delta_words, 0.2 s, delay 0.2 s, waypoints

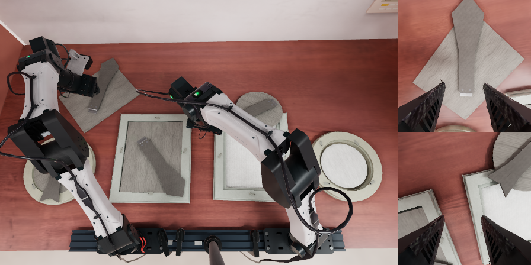R 21 717 292, 15 97 20, 96 -9 -28, 66. L -406 718 432, 5 95 31, 98 1 -20, 66. Camera 795, -1 94 34, 100 2 0

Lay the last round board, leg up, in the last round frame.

R right 51 up 5 away 27 tipaway 1 cw 14 tipright 1 open 1 L right 10 down 7 away 28 ccw 1 open 1
